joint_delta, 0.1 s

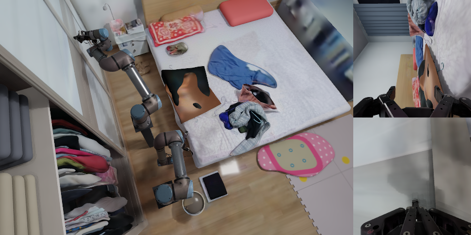R joints 197 -147 -56 2 138 -16, 325 -1185 630, 89 -39 -24, 40 92 0, 0. L joints 170 -193 -94 107 57 -88, -368 -146 161, -68 -73 0, 1 -1 -100, 83. Camera -74 370 1977, -13 -36 -93, -94 34 0

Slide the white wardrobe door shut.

R503498500501497501500 L500500500500500500499
